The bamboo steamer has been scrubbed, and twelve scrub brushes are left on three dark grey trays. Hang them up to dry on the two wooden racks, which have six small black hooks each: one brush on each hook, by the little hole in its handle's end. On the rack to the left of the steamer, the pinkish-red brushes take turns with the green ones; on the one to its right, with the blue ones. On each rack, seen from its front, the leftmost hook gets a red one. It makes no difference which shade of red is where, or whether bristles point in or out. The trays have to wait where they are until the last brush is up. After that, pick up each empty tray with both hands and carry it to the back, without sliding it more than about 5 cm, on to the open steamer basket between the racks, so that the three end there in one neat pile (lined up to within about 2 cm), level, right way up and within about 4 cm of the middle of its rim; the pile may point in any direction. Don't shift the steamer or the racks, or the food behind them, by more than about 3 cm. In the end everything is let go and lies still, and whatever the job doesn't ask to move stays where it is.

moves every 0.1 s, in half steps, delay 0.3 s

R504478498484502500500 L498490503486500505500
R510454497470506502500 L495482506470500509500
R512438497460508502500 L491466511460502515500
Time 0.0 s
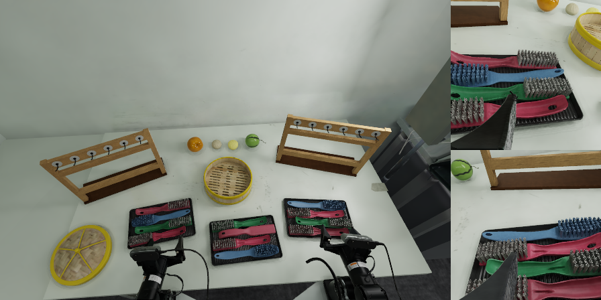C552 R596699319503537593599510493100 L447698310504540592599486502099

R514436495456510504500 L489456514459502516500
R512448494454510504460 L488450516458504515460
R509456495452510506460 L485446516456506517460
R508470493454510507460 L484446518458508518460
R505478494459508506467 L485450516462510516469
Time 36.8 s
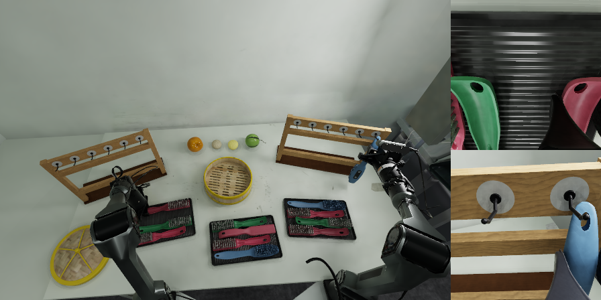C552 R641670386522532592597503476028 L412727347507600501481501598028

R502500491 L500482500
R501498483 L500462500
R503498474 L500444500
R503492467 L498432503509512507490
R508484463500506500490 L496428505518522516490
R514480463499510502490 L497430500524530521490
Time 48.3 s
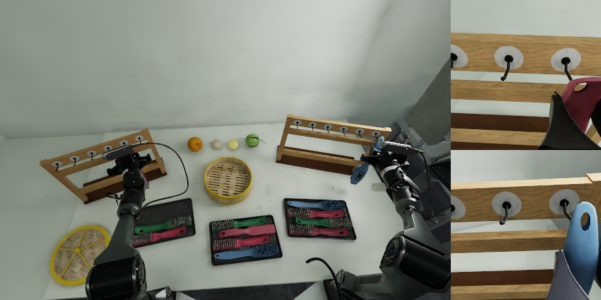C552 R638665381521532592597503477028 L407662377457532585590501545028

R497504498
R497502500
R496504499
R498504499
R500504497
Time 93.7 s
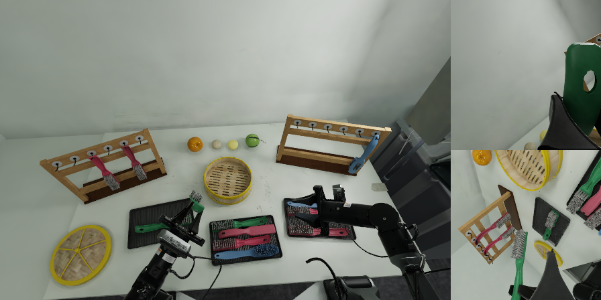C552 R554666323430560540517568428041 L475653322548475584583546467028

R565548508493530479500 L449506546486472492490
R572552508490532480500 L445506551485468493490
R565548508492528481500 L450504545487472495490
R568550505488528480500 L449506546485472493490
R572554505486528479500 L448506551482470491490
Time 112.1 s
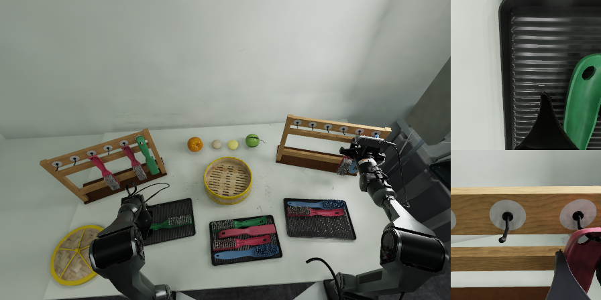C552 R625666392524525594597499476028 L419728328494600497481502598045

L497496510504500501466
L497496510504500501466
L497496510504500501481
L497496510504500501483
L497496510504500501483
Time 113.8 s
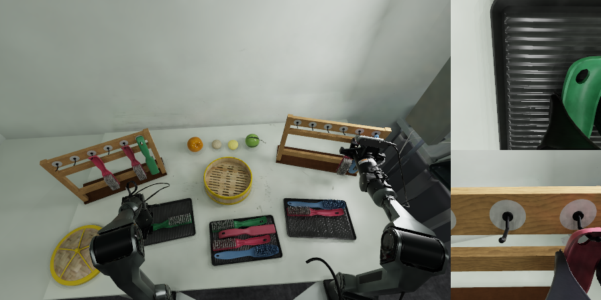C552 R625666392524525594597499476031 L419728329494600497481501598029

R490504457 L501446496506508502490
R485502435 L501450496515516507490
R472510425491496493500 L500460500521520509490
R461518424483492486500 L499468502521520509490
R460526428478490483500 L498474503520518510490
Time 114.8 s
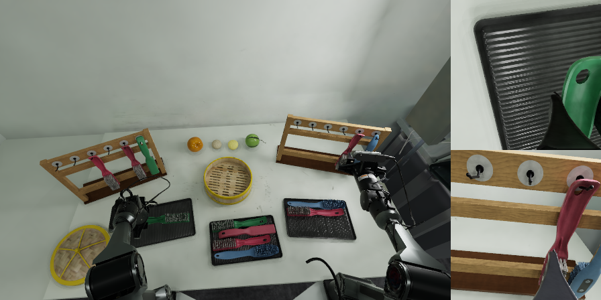C552 R616670374519533592598486484039 L417712332486597521499479598029

R457544467474484487489 L494476508517516514490
R457548467472480483500 L491474511519516515490
R452552467469476481500 L489470511519518518490
R446560465464470477500 L486462517523522523490
R446564465464468477500 L484458520523524526490
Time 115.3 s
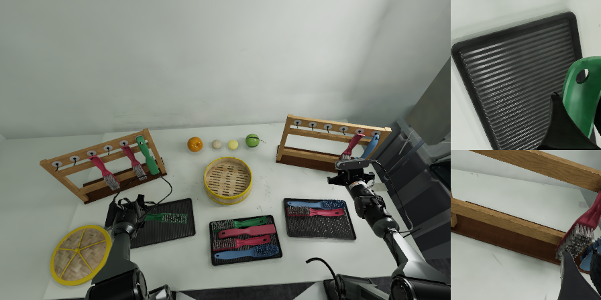C552 R606677368512546588597474500018 L416706334481592535512466593029

R447562467463468479500 L483456522523524528490
R447562467463468479500 L483456522522524530490
R449562471463468479500 L482454524521524532490
R454558474463468479500 L482454526521524532490
R457556477463468476500 L482452526520522533490
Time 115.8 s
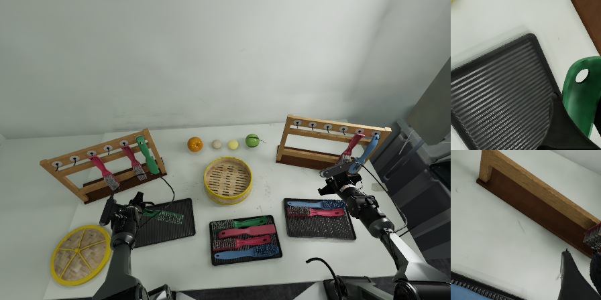C552 R595687363502563577588462529018 L413697338474581553532455583029

R460554476463466476500 L482452526519522535490
R463554476464466477500 L481452528519520535490
R464552477464466477500 L479452530517520536490
R467550477463466479500 L479452530516520538490
R469548478463466479500 L479450530515520540490
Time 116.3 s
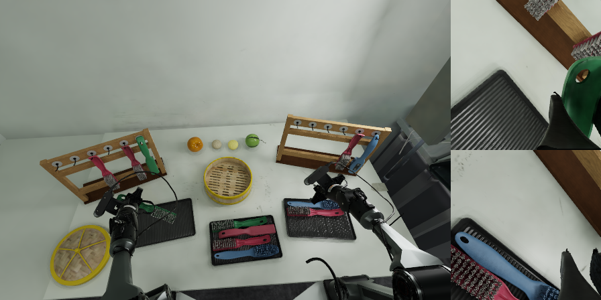C552 R586697360497579561572460556018 L409688344467566568554454571029

R472548478463466479500 L480450532515518540490
R473546476463466479500 L479452534514516541490
R476544476463468479500 L479454537514516541490
R480542477463466479500 L476452540512514543490
R484542478462466480500 L477450543512512543490
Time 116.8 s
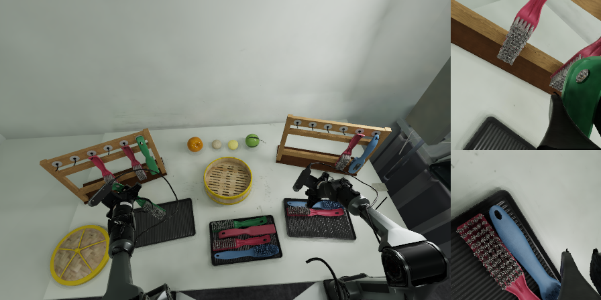C552 R580705358496591542550466579018 L405678350462549579573463558029

R489540479460466479500 L474448543514510541490
R492534478462468480500 L474454540510508539490
R494528478467472484500 L479460537510508533490
R499522479470476487500 L481466531508506532490
R502516481479484491500 L488476521507504521490
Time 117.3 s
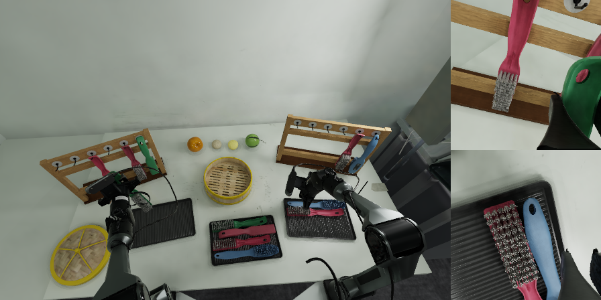C552 R575712357501598520527481594018 L400670358459532585586482548029

R504512482481486492500 L490482520504504518490
R505510481482488494500 L490486520505504514490
R504508482482488494500 L488486521503502515490
R505508481482490494500 L490486520503502515490
R504508482482490494500 L491484518503502515490
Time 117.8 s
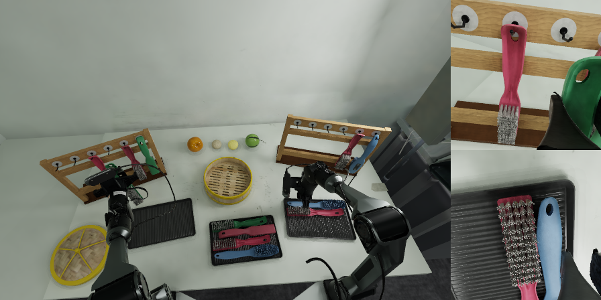C552 R575715357504600509513491599018 L398667362458524587589493545029

R504508482482490494500 L489484517505502514490
R504506482485492493500 L490486515506502512490
R503504480488494496500 L493490512504502508490
R502504481491496495500 L497492508503502505490
R504504482491498495500 L498492506
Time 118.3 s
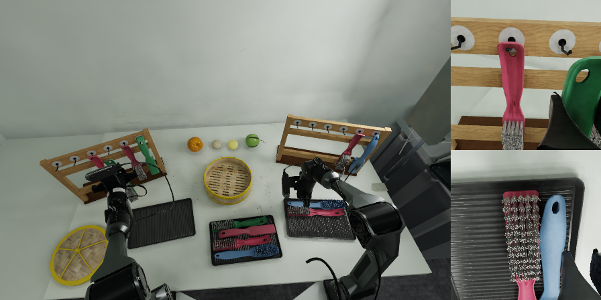C552 R575716357506600503507497600018 L396665365458520588590500543029

R504504482492498497500 L499492504
R505504484492500497500 L498494503
R505502487494500498500 L498494503
R503502490 L498494503
R503502492 L499496502
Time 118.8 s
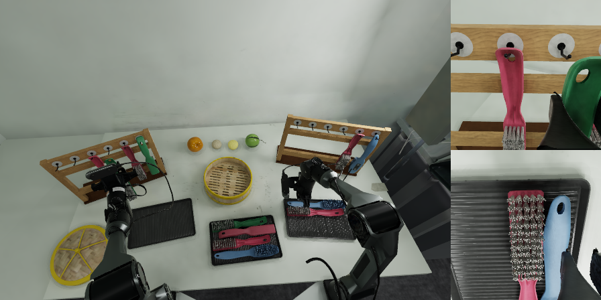C552 R575716356506600501506499600018 L396665366458519589591502542029

R501502496
hold
hold
hold
hold
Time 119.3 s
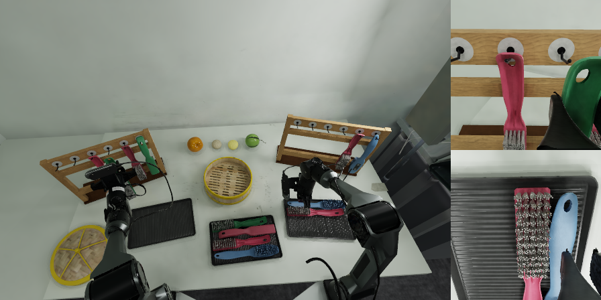C552 R575716355507600499506501600018 L396664366458518589591502542029

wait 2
R498506499502498504500 L496500505
R500512497503496510500 L494500508
R497512500506496512500 L493498509
R495510506509498515500 L493498512
R495508509512500517500 L493498512
R495504509510500516500 L494500511
R495506509510500516500 L494502511
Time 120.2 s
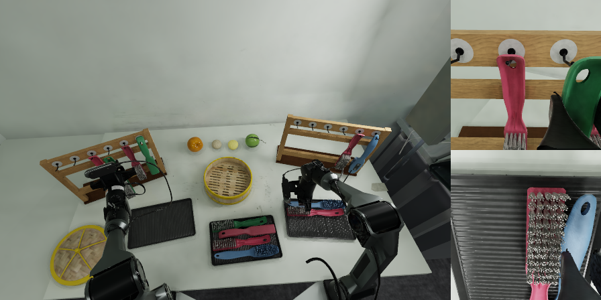C552 R575719352504600497502503600018 L395664368458517589591502542029

R496506512513500515500 L495502513
R496506512512502514500 L496502512
R497512508505502509500 L497500508
R498516503
R498518499
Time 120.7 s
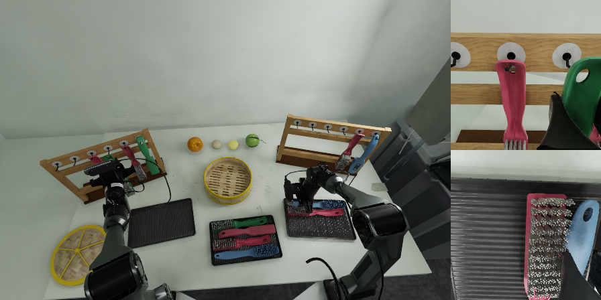C552 R574721353495600503500497600018 L393664370458518589591502542029

R498518499
R500516497496504502500
R499516494494504501500
R499514492494504501500
R501514493493504502500
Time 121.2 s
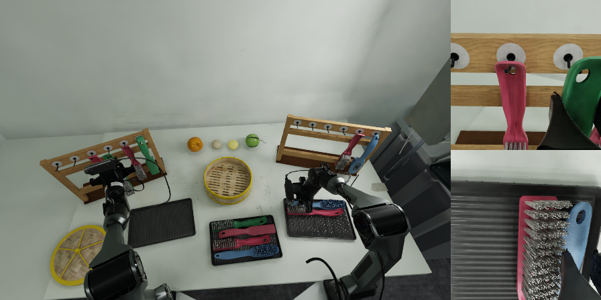C552 R574722355493600506500494600018 L393664371458518589591502542029

R501514493494504501500
R500500500500500500500
R500500500
R499494504
R499490507
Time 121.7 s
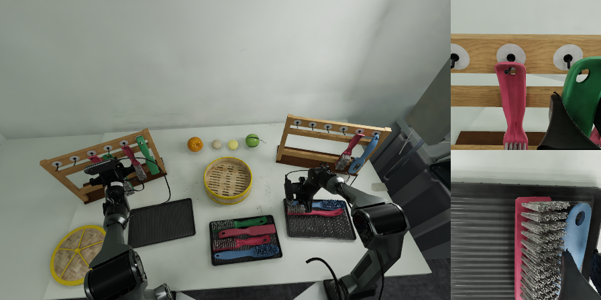C552 R574723354494600504500496600017 L393664371458518589591502542028

R499490507
R501490508
R501490508
R499492507
R499492507
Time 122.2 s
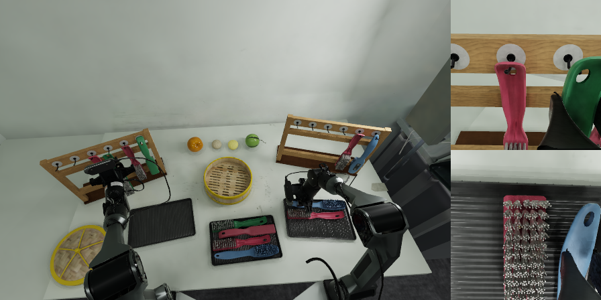C552 R574723354494600504500496600017 L393664371458518589591502542028

R497492508502502494518
R493490509501502488518 L499502502
R493494509498504486510 L498504506
R493500505497504485500 L494506511
R497506500497504488500 L494504511498500499490
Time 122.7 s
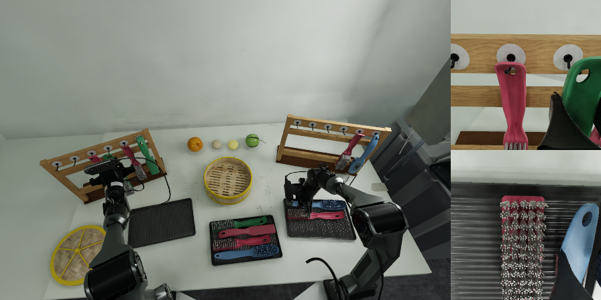C552 R574723354496600505501495600034 L393664371458518589591502542028

R497506500495504486500 L495502513
R496506502495504486500 L495502513502500501490
R496504502496502489500 L495506509
R499510502496502492500 L495508509
R500516500495500496500 L497506510
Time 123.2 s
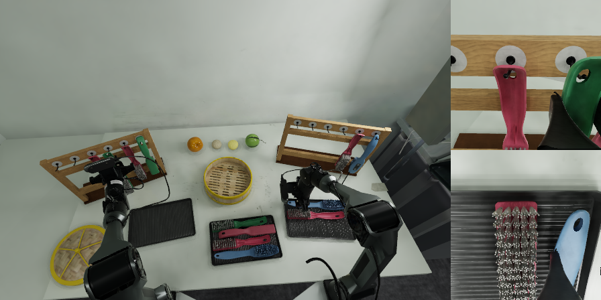C552 R573722355504600503504497600035 L392665373458518589591502542028

R500516500 L498506509
R500514500 L497506510
R500512500 L499508512
R500510500 L500506510
R500508500498500499477 L501502506
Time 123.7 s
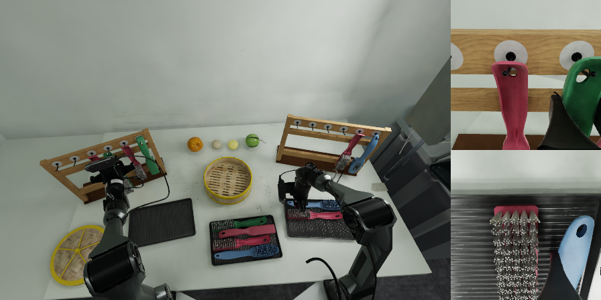C552 R573724355507600501505499600035 L391667375458518589590503542028

R501508498497500500477 L502498504
R501508498497500500487 L503496502
R500506500 L503498502
R500506500 L503498502
hold
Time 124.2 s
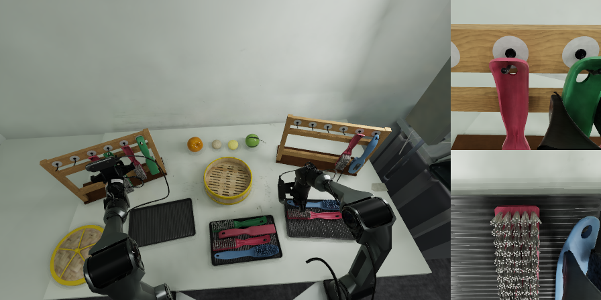C552 R573725355507600500505499600013 L390668376458518589590503543028

hold
hold
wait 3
R499500502500500500507 L500500500500500500514
R499500502500500500507 L500500500500500500511
L500500500500500500507
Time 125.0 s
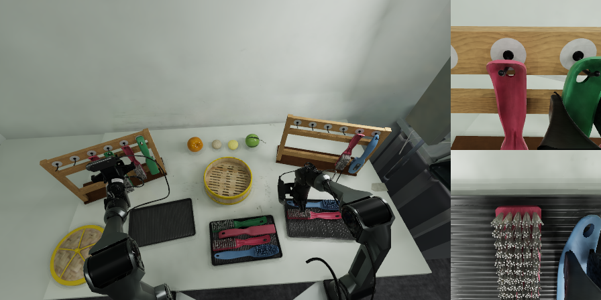C552 R573725355508600500504500600012 L391668376458518589591503542028

hold
hold
L500504500
R500484500 L505504491
R500472500 L508504481
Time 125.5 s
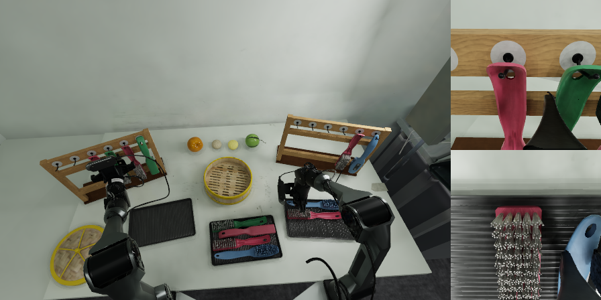C552 R573725355508600499504500600018 L390667376458517589591503542039

R500462497 L518504458
R501456496 L523500442
R501464496 L520498452
R501470496 L516496457
R501476496 L515498458
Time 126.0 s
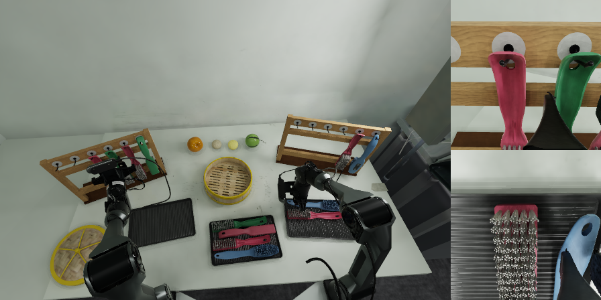C552 R573722355508600500505500600018 L393668371458518589591502542039

R501476496 L515500458
R501478496 L512500461
R501480496 L510500467
R501482496 L508500473
R500482497 L507502475
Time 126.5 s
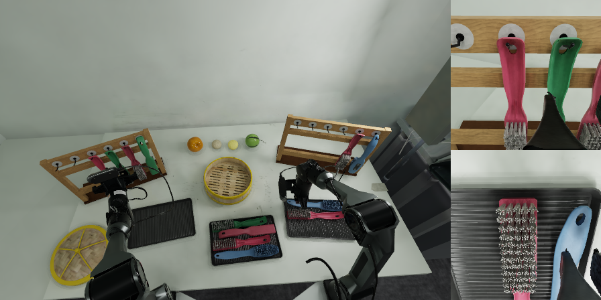C552 R573719355508600499505500600018 L396667364458517589591503542039

R501484498 L507502478500498500500
R500484497 L507502478
R501484496 L506502479
R501484496 L504502482
R500486497 L501502488
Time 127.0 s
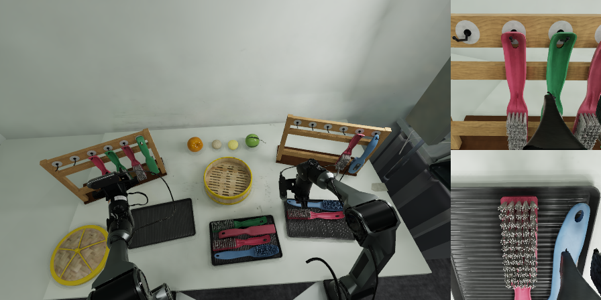C552 R573718355508600499505500600018 L398667360458517589590503543039

R500488497 L499502492
R500488497 L501504493
R501488498 L501504493
R500490497 L501504493
R500494500 L499504494
